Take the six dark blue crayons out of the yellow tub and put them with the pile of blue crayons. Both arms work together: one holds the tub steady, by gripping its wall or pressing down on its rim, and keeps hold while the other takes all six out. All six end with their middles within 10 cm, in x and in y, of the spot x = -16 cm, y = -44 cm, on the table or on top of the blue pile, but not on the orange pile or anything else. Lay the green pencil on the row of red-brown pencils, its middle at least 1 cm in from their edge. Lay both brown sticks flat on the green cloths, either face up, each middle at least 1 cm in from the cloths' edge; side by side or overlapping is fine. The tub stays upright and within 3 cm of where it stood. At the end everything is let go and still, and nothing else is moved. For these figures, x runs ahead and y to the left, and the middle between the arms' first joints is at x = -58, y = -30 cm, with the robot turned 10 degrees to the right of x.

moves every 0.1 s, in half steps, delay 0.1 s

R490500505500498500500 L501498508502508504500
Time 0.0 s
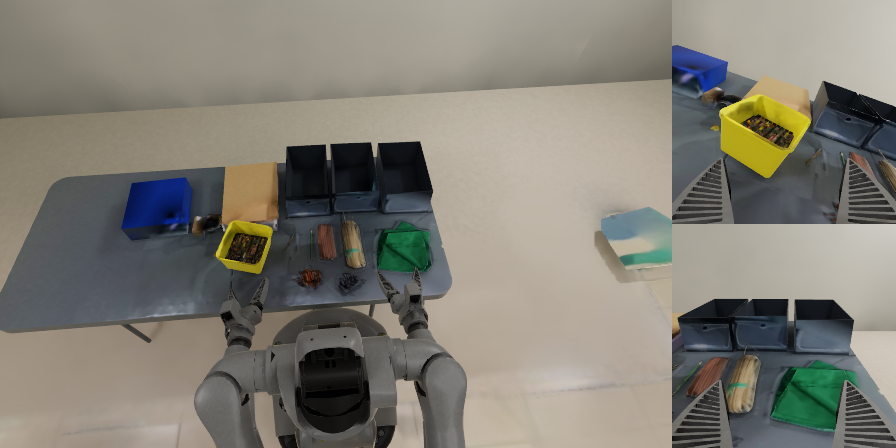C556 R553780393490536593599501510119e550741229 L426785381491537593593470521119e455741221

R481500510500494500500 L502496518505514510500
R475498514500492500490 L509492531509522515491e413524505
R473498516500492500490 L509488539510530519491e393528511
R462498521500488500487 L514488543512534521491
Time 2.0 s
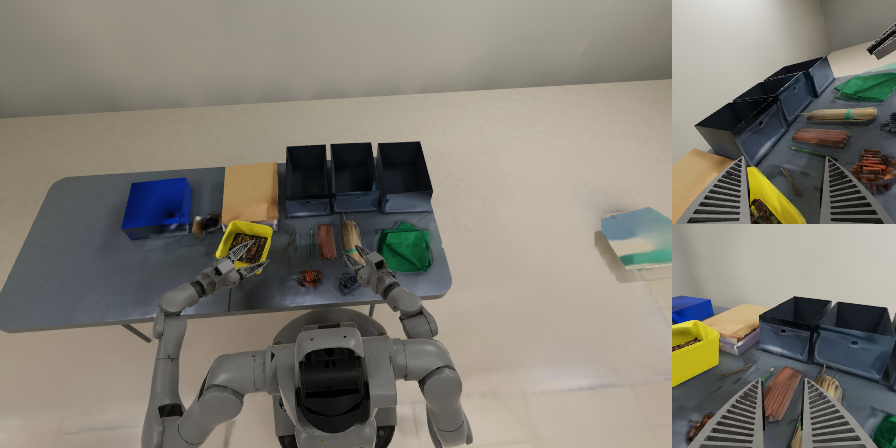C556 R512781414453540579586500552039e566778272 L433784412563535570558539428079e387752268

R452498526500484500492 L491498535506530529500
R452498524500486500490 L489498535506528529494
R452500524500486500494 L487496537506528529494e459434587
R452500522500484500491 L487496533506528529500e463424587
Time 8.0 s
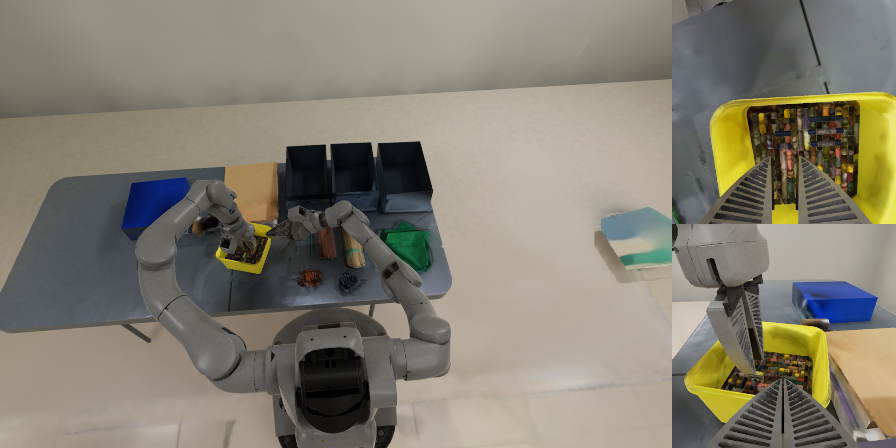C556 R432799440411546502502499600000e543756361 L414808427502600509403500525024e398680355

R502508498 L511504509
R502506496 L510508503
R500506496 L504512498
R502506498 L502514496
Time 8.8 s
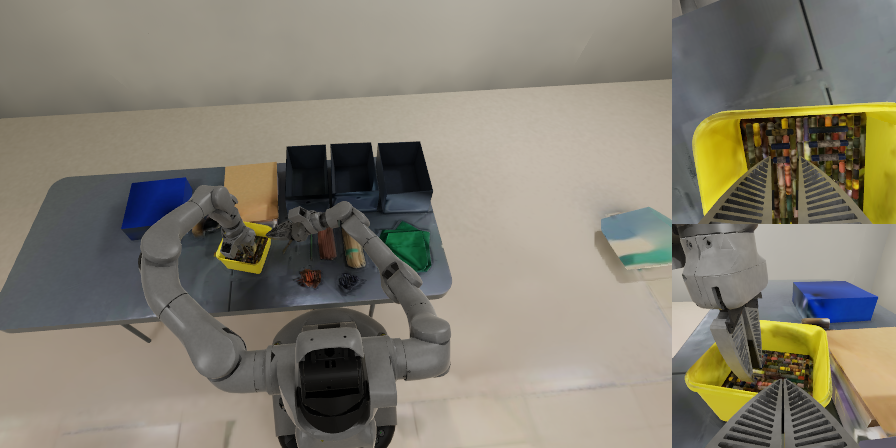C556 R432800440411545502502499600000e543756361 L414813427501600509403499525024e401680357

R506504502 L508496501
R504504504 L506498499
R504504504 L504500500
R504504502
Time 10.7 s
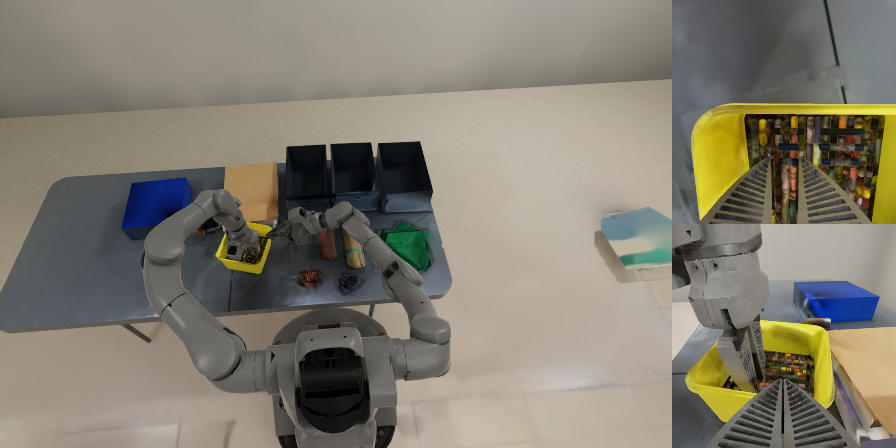C556 R432800440411545502502499600000e544756361 L416817428502600510402500519024e402682358

R502502502 L494502499
L494502499
L496502500
L496502500
L496502498
L496500500
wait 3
L498500498498500500487
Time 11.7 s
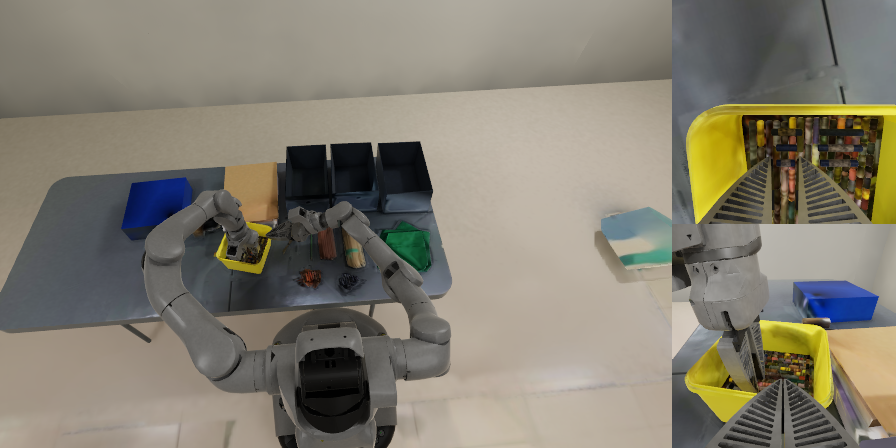C556 R432800440411545502502499600000e544756361 L416818428501600510402500519024e402682358

L498500498498500500487
L500500498500500500494
L502498498500500500495
L502486498500500498495
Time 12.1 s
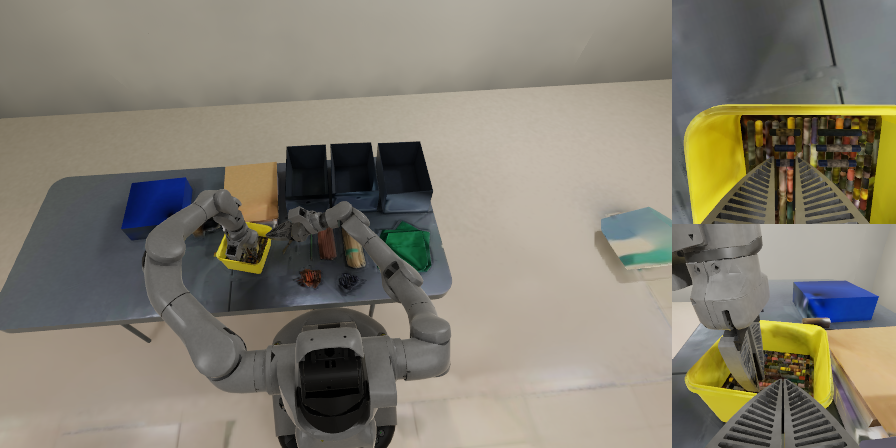C556 R432800440411545502502499600000e544756361 L415818428501600509402499519018e402682359

L502474498498500498505
L502444502
L503420506
L505406508
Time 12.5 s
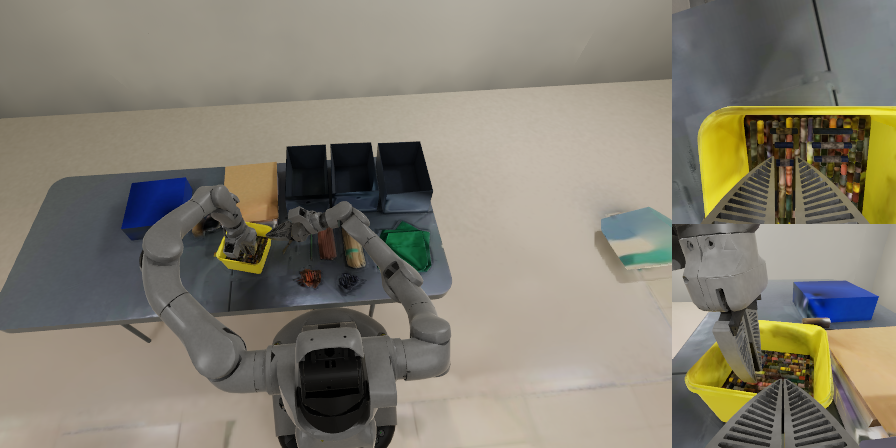C556 R432800440411545502502499600000e544756361 L415813427501600508402500519018e402680358

L503404508
L503438508
L503474506
L504494500
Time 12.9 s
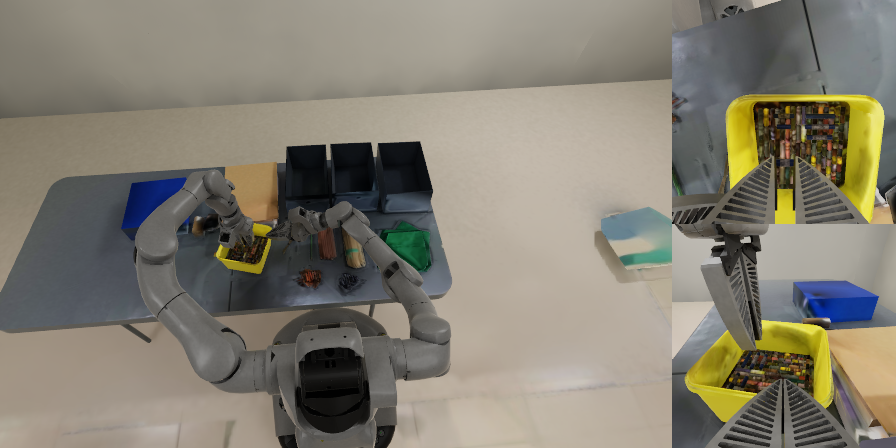C556 R432800440411545502502499600000e544756361 L415798428501600509402500519018e402672355

L504496500
L506496501
L506496501
L504496500
hold
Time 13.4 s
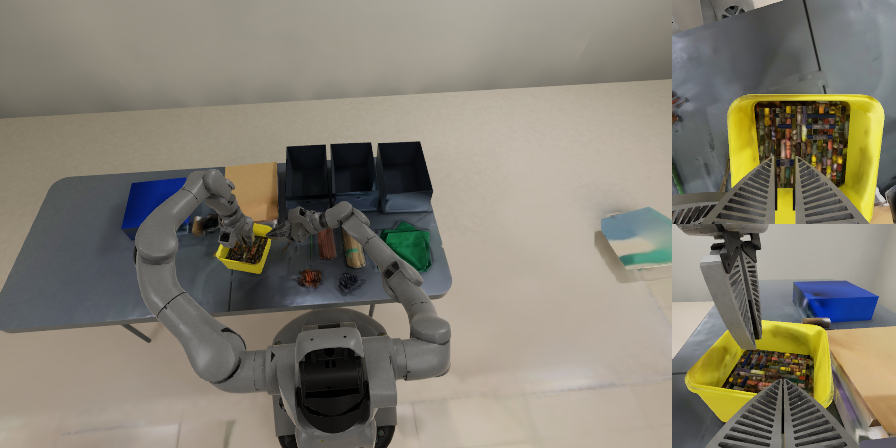C556 R432800440411545502502499600000e544756361 L415797428502600509402500519018e402672355

hold
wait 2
L522500482506502501500
L545500464510502499500
L552496460510502497500
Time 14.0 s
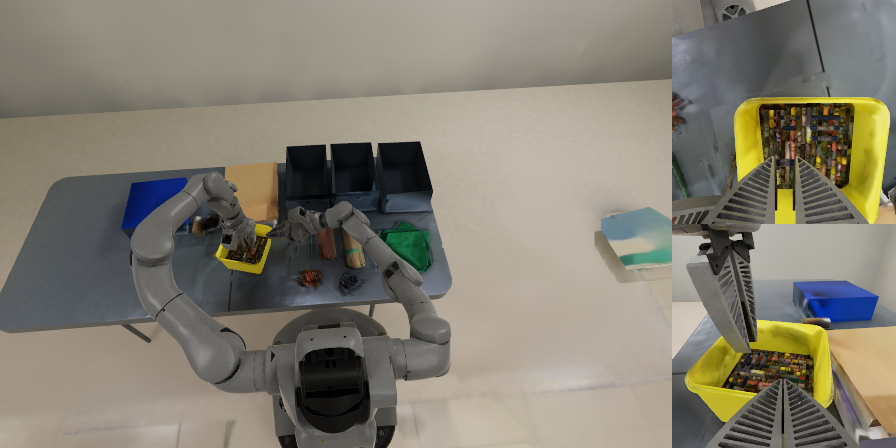C556 R432800440411545502502499600000e544756361 L418797425501599511402499520018e400671352

L552494460510502497500
L556496459512502497500
L554498458512500497500
L556498461510500495500
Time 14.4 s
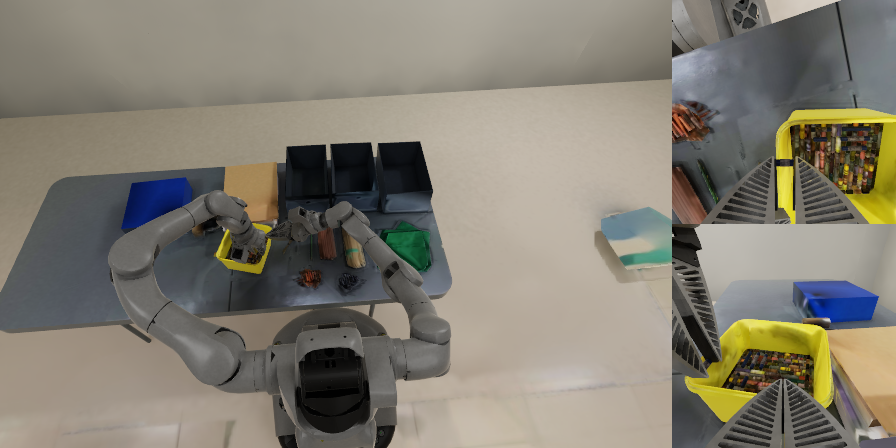C556 R432800440411545502502499600000e544756361 L428797418503598517402499521018e392669344

L558500459510502495500
L556502461510502497500
L557504463508502497500
L563508465508502497500
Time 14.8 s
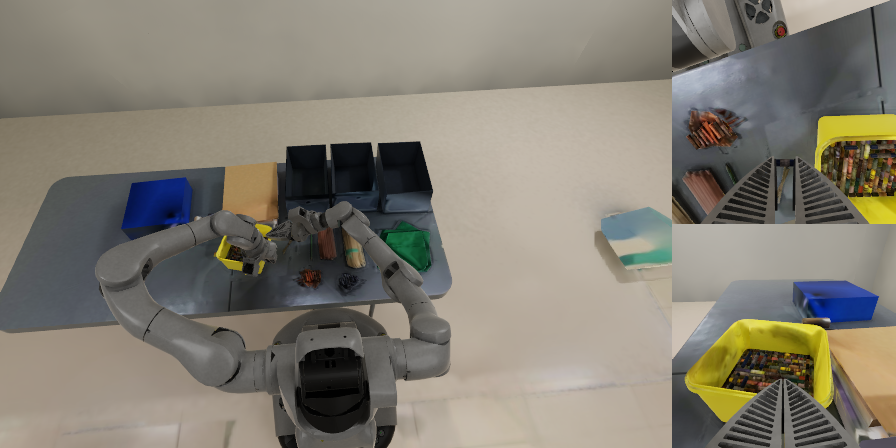C556 R432800440411545502502499600000e544756361 L439797409505597524403499522018e387670338

L561510467508500497500e490524501
L561518469506502499500e497528514
L563526469506502499500
L563526471506502499500
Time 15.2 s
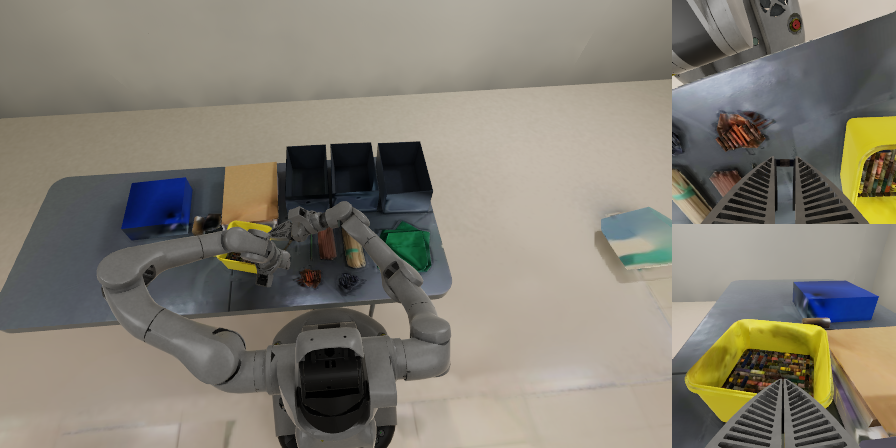C556 R432800440411545502502499600000e544756361 L453799403507595531403499523018e386674340

L566526478504502498500
L568528484504504498500
L565530485504504498500
L565532487504502498500
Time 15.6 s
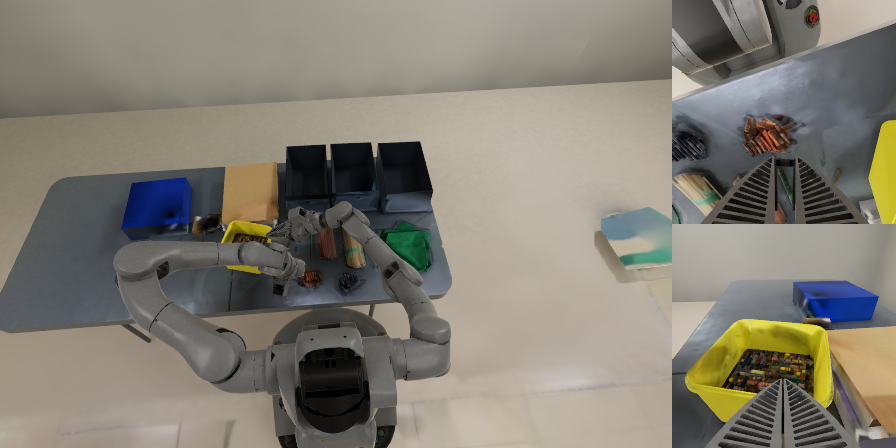C556 R432800440411545502502499600000e544756361 L466803400508594534403499524018e392677348

L567534490504502498500
L565534487
L567534490502504498500
L567536492504504498500
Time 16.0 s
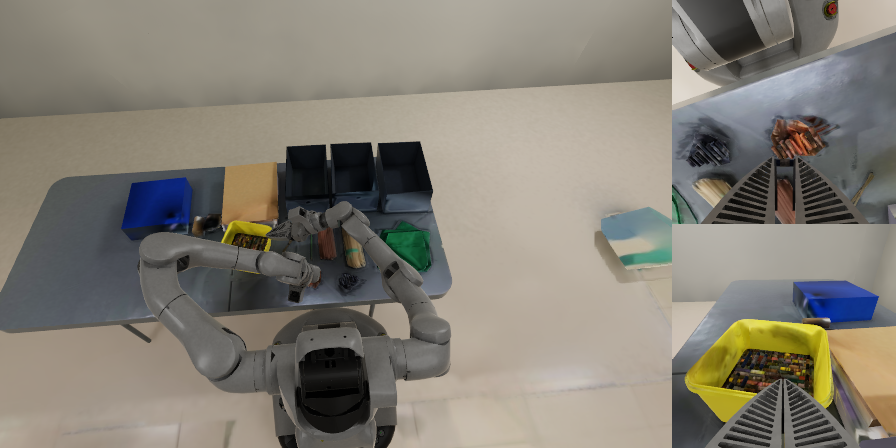C556 R432800440411545502502499600000e544756361 L478809398509593537403500526018e401682357

L563536491
L554546499
L547558508502502500500
L536548507e552526526
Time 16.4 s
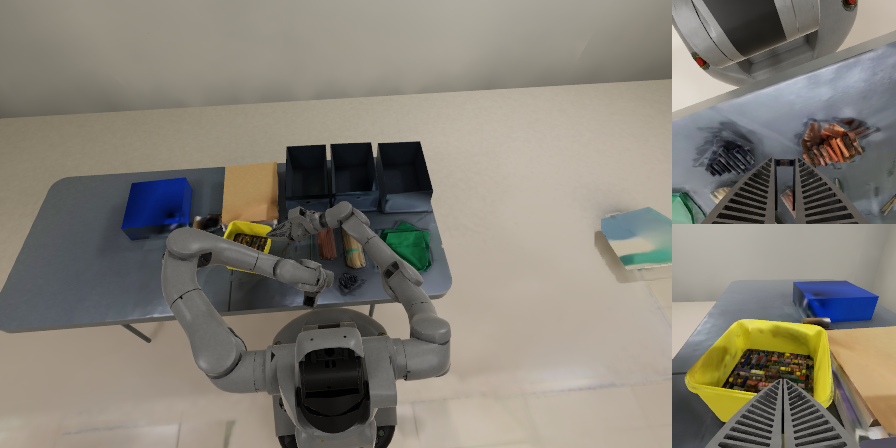C556 R432800440411545502502499600000e544756361 L490817398510592538404499527018e411688365

L518538498e537514515
L510532501
L504528502
L502524498
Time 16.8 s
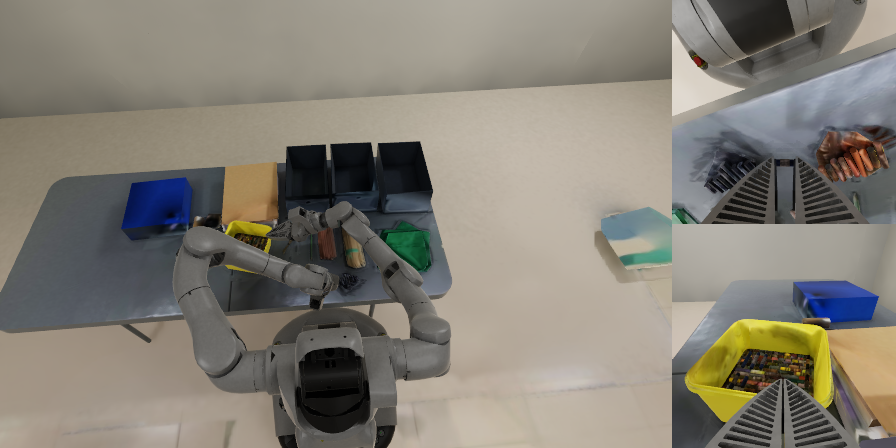C556 R432800440411545502502499600000e544756361 L493824399510592539404499527018e418692369

L504518498
L504516500
L502510500502500498514e512498503
L502504500500500498511e510494503
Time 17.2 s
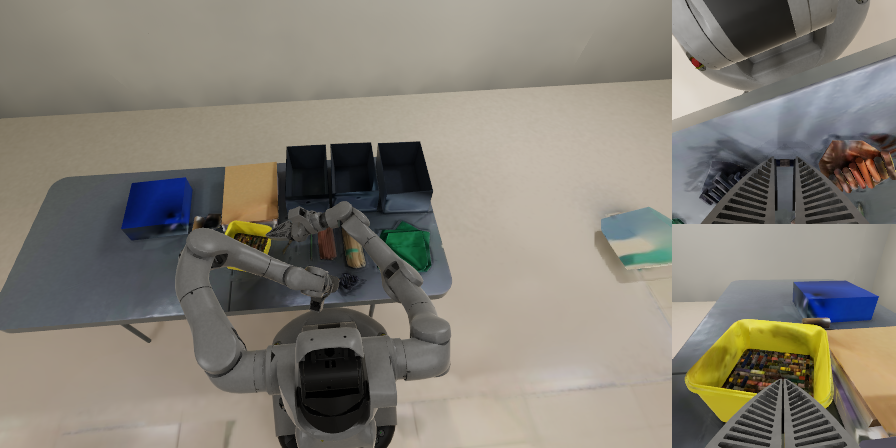C556 R432800440411545502502499600000e544756361 L493828399510592539404499527020e419695369

L508496503502500498506
hold
hold
hold
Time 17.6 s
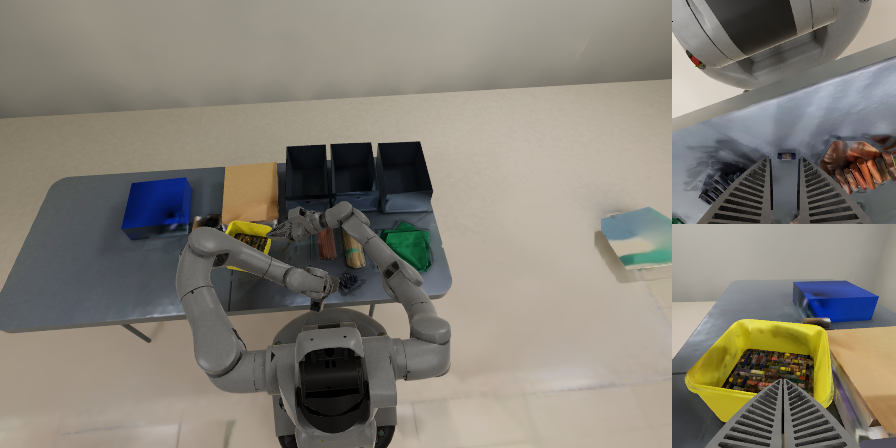C556 R432800440411545502502499600000e544756361 L493828399510591539404499527028e420693369

L497470494
L493440489
L464424493498500500500
L440422495
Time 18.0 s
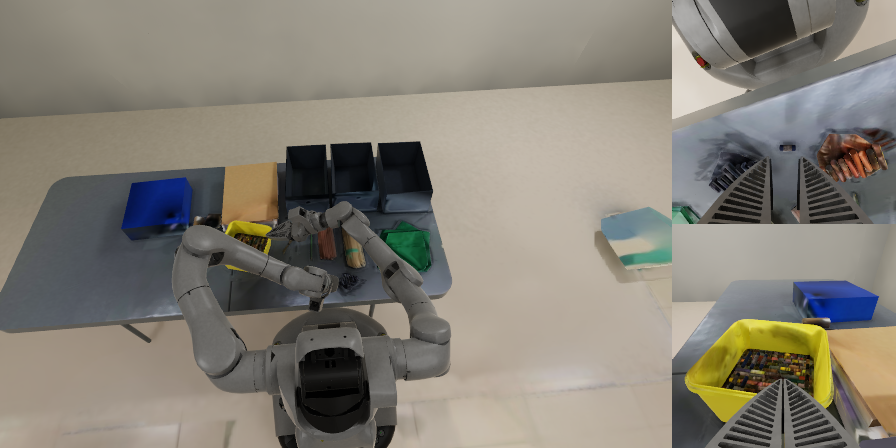C556 R432800440411545502502499600000e544756361 L492821397511592539404500528028e417689367

L432438500498496502500
L432456502
L438466503496498500500
L440466503496498500509
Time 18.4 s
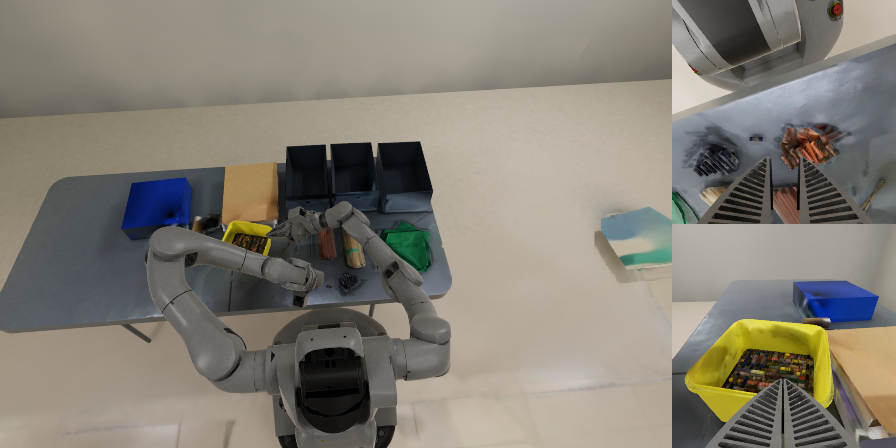C556 R432800440411545502502499600000e544756361 L479810395510593537404500527028e404679358

L434466502498496502509
L438468501498496500505
L439468505496498500500
L435468511494498501500
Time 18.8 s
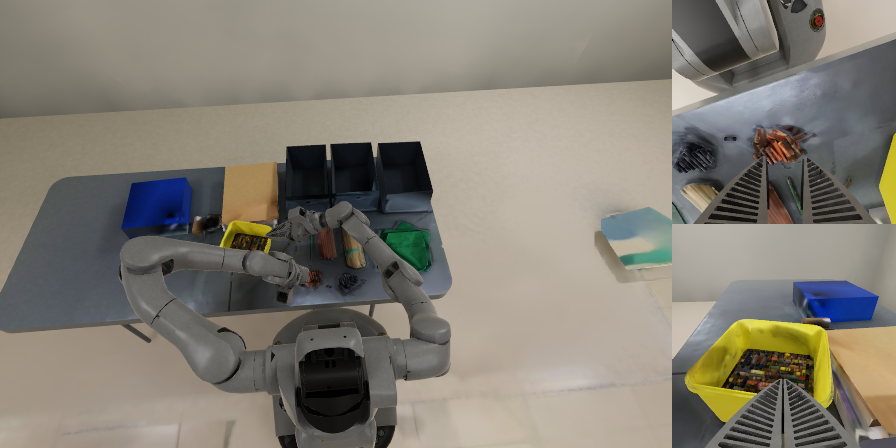C556 R432800440411545502502499600000e544756361 L466805395509594534403500525035e394674348

L437470513496496502500
L436474517496496502500
L432476518492496501500
L436478521492496501500
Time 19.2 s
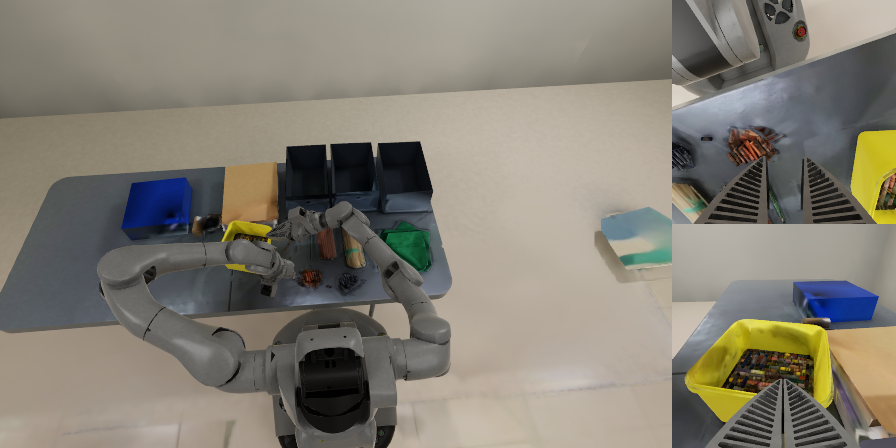C556 R432800440411545502502499600000e544756361 L453800397507595530403499524035e387671339

L436482525492496501500e486500477
L434486526488498501500e493500489
L438488527488498501500
L439494529488496503500
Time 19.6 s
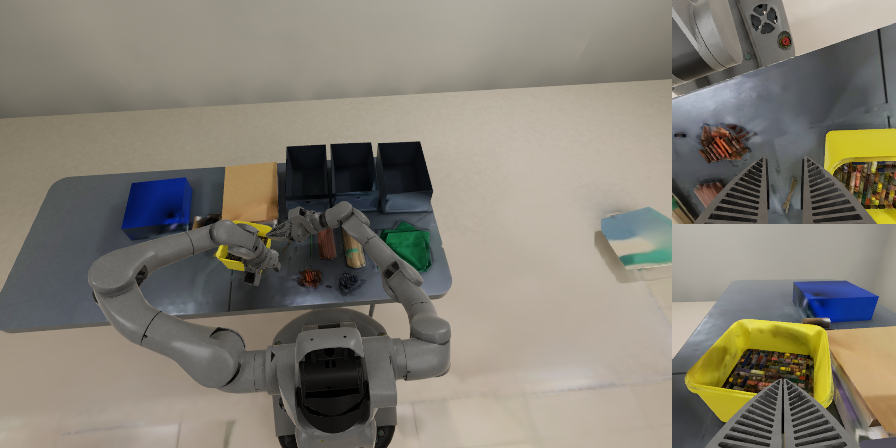C556 R432800440411545502502499600000e544756361 L440797402505597523403500523035e385669335

L441494535486496503500
L445496533486498503500
L443500533486498503500
L441502535484498505500
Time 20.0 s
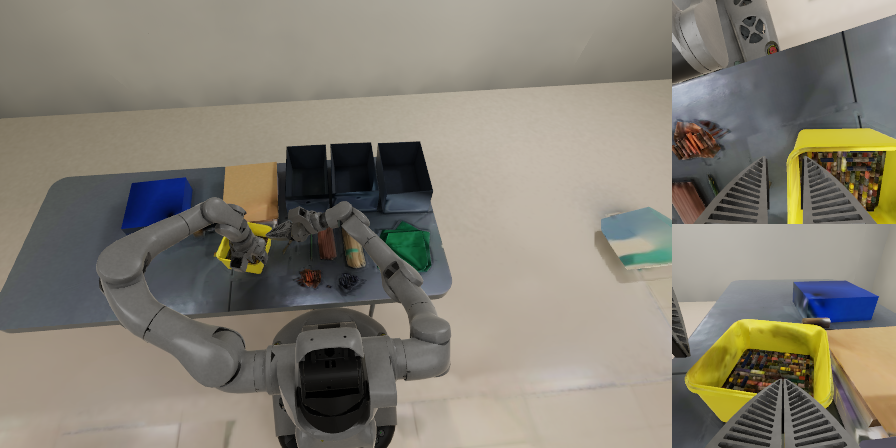C556 R432800440411545502502499600000e544756361 L428796409503599514402500521035e390668340

L441502535486498505500
L449522530488500505500e536524551
L454540526488498503500
L462546517488498503500
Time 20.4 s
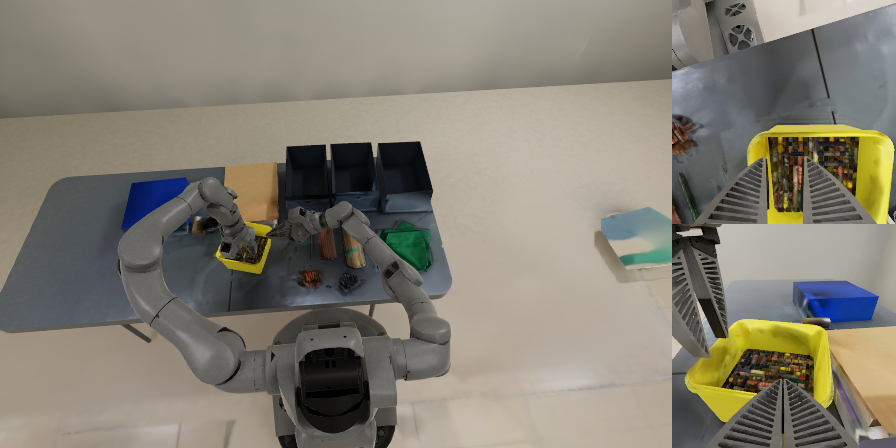C556 R432800440411545502502499600000e544756361 L418796416501600506402500520035e396669348

L479544506492500501500
L496540500
L498534496e513506511
L500528502e515498509
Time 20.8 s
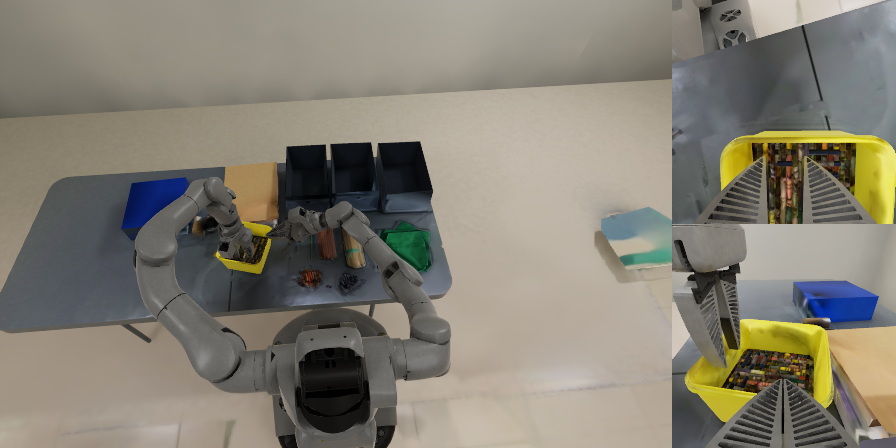C556 R432800440411545502502499600000e544756361 L413806417500600499402500519035e401675355

L503514512
L501510508
L498512504
L498514502
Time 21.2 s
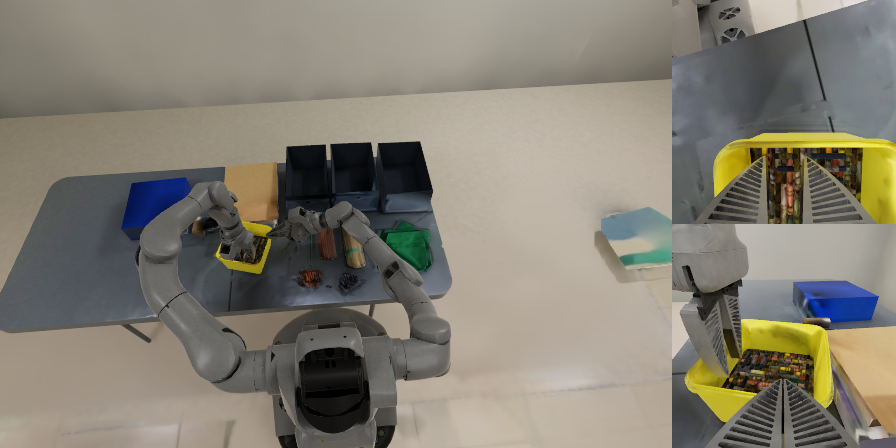C556 R432800440411545502502499600000e544756361 L413809418500600500402500520035e403676357

L500514502
L500512502e511496507
L498512502e513494507
L505498510
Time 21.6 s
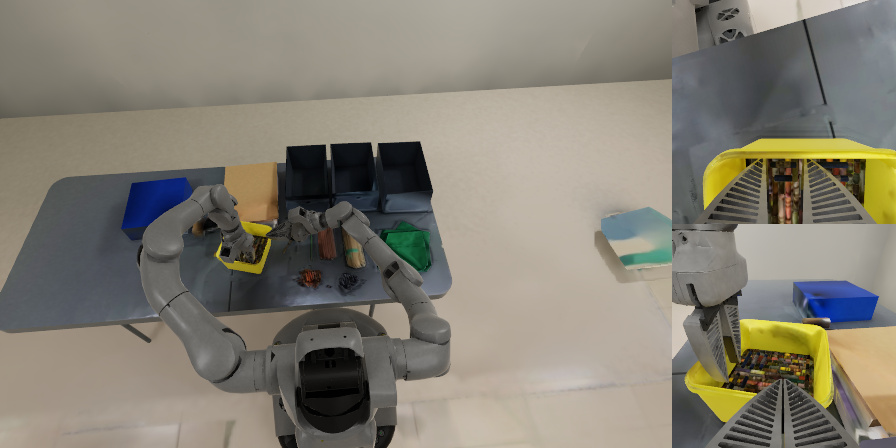C556 R432800440411545502502499600000e544756361 L413813417500600499402500519035e404677358

L503496508
L502498504
L502498504
L500498504
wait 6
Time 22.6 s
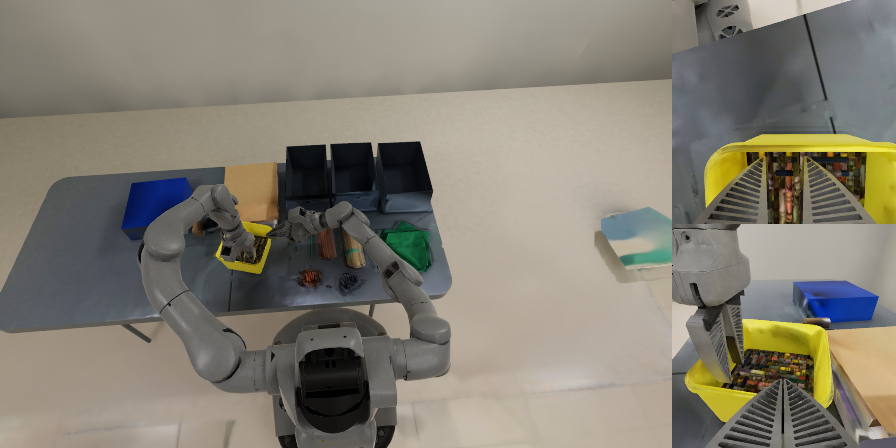C556 R432800440411545502502499600000e544756361 L413812418500600500402500520035e405676358

L502510502502494500500
L504518502502490500500
L504518498500490500500
L502518494
L500516496
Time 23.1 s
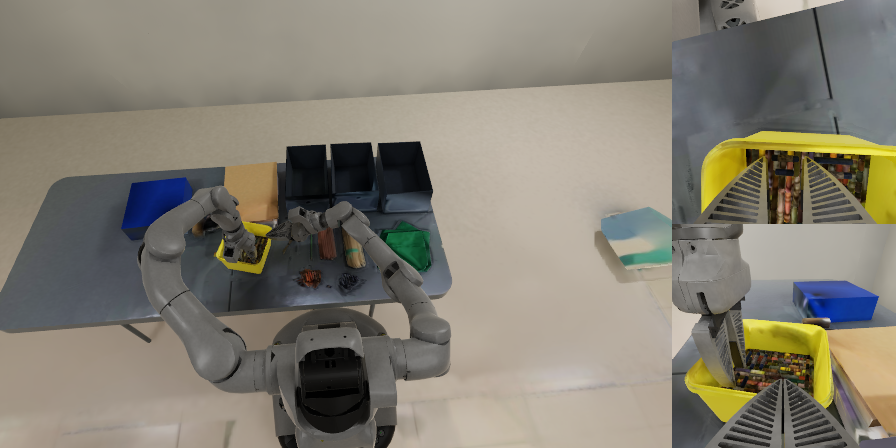C556 R432800440411545502502499600000e544756361 L414814419500600501401500514035e404677358

L500516496
L498514496
L498514496
L498514498
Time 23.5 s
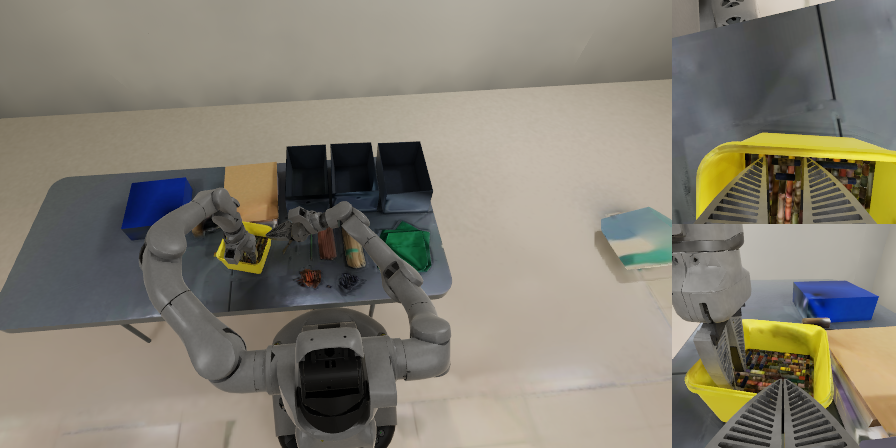C556 R432800440411545502502499600000e544756361 L414817419500600501401500513035e405678359

L498510498
L498504496
L498502498
L498504498
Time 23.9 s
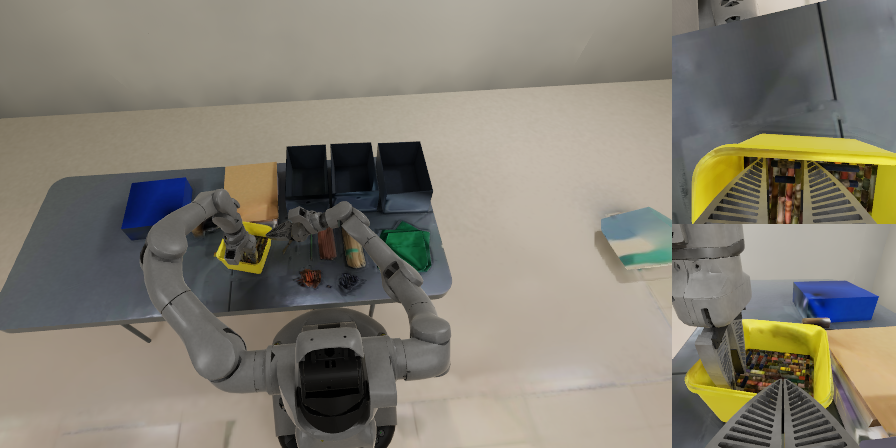C556 R432800440411545502502499600000e544756361 L414818419500600501401500513035e405679359

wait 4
L500500498
hold
L500498498500502500487
L500498498500502500487
L504500498498500500493
L506500499498500500494
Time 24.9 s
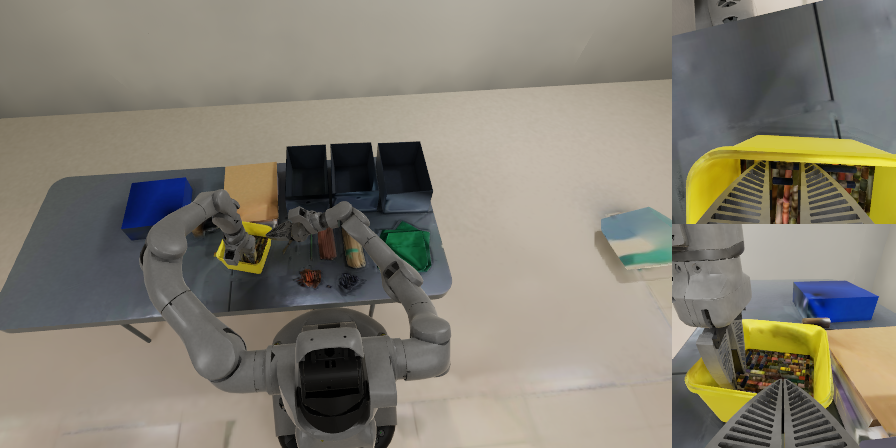C556 R432800440411545502502499600000e544756361 L413818419499600501401499514029e405679359

L506500497500500500494
L504498496500500498504
L502496498
L500484500
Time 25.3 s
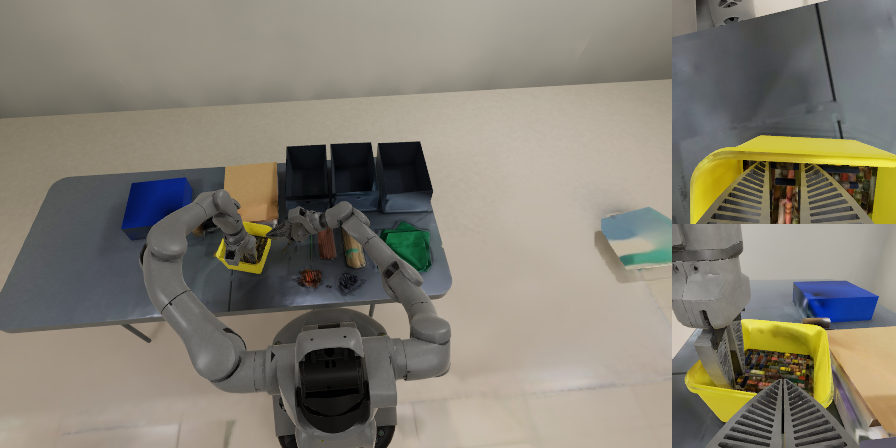C556 R432800440411545502502499600000e544756361 L414818418500600501401500514029e405679359

L498472502
L500444504
L500422502
L499410506
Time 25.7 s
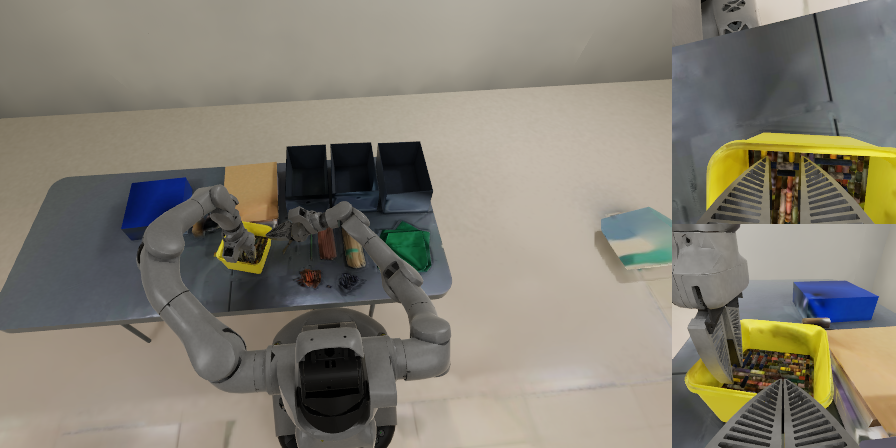C556 R432800440411545502502499600000e544756361 L414811418500600501401500514029e404675358

L498406506
L496440506
L498478506e512484499
L498496502e510494503
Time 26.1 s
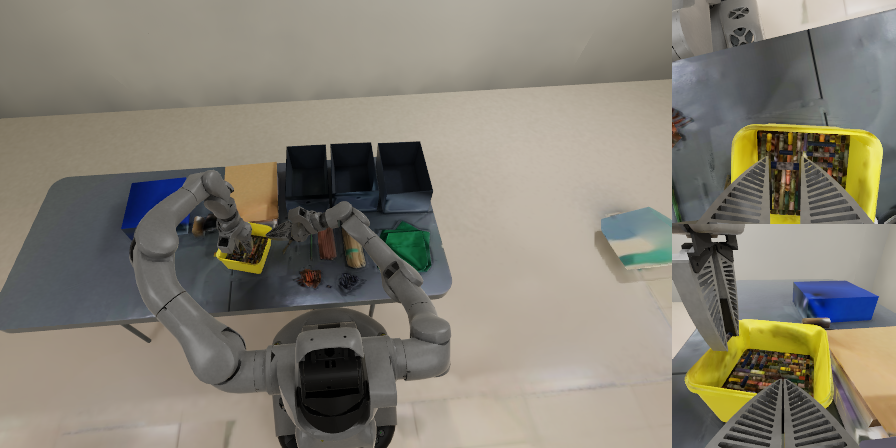C556 R432800440411545502502499600000e544756361 L414797418500600501401500514029e405668355

L503494506
L504494504
L504496504
hold
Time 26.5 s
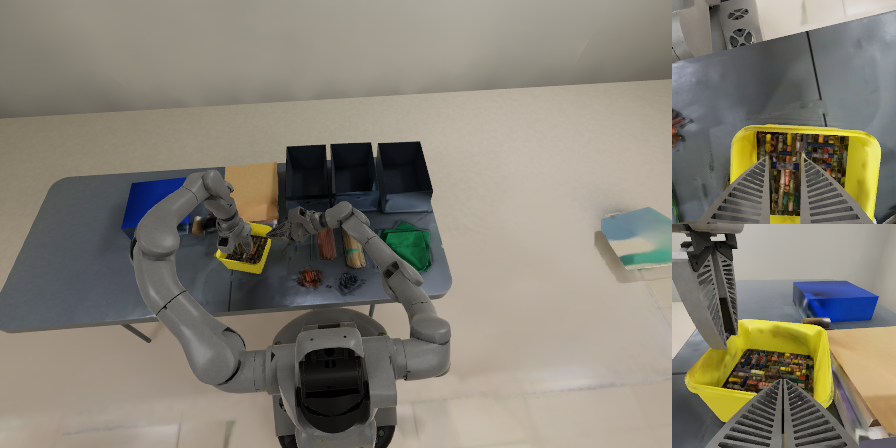C556 R432800440411545502502499600000e544756361 L414797418500600501401500514029e405667354

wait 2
L523498486506502501500
L549498470512504499500
L557496467514504495500
L557494469514504495500
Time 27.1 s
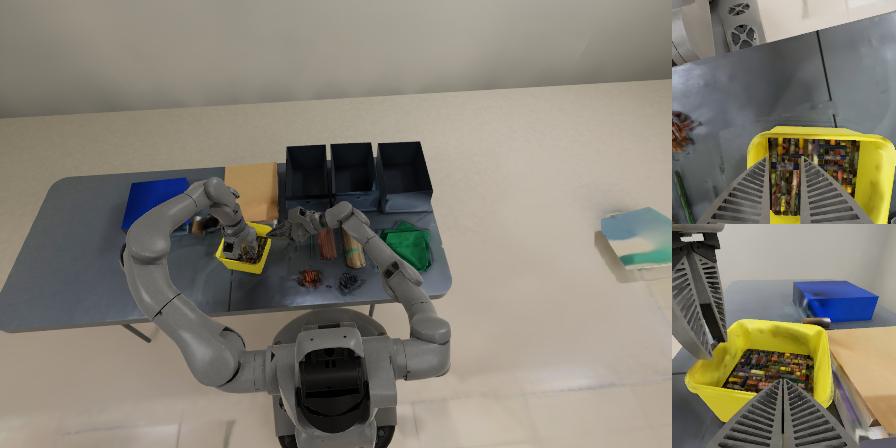C556 R432800440411545502502499600000e544756361 L420797415500600506401499516029e401664350

L561496465516504495500
L559496465514504495500
L561496467512504495500
L565500467514504497500
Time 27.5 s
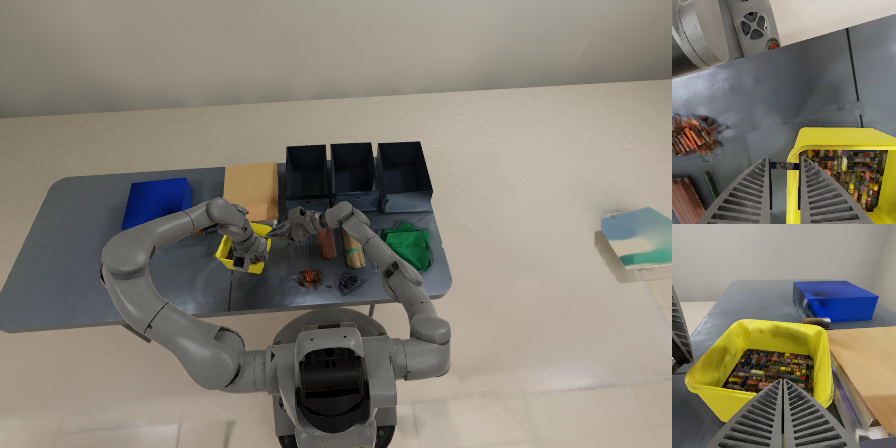C556 R432800440411545502502499600000e544756361 L431797409503599517402500519029e394662341

L561502467512504497500
L562506473512504497500
L566510478512506497500e488522501
L562512477510506497500e491524507
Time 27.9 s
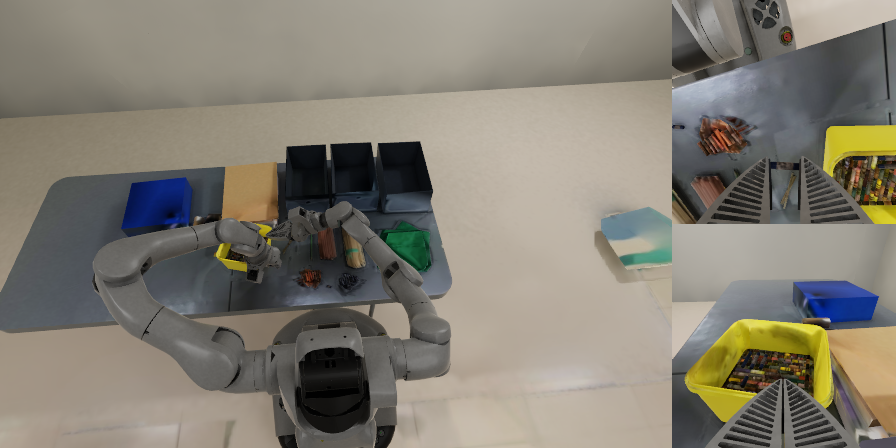C556 R432800440411545502502499600000e544756361 L444797403505596526402499521029e391663338

L562522477508504499500
L568524484508504499500
L566524483506504499500
L563528489504504498500
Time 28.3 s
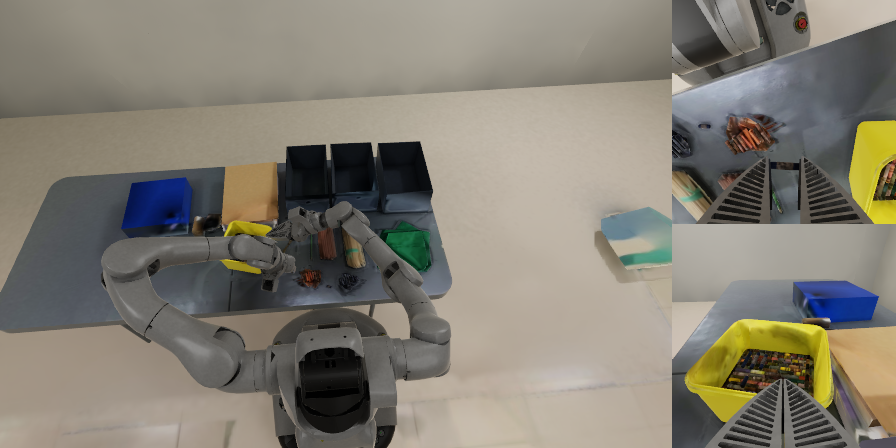C556 R432800440411545502502499600000e544756361 L456799401507594532403499523029e392666342

L567532494504504498500
L563532493504504500500
L563534493502504500500e538536549
L567536496502504498500e540542550
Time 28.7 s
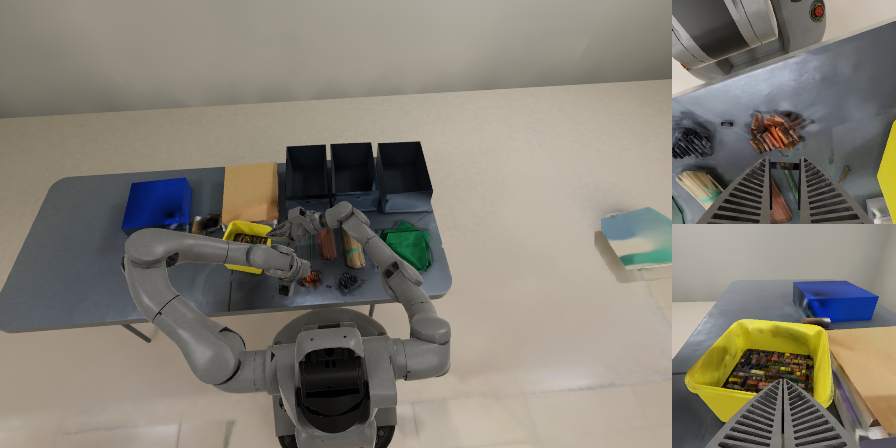C556 R432800440411545502502499600000e544756361 L470804401508593536403499524029e400670352

L559538495502504500500
L560536499
L564536503502504498500
L558536499
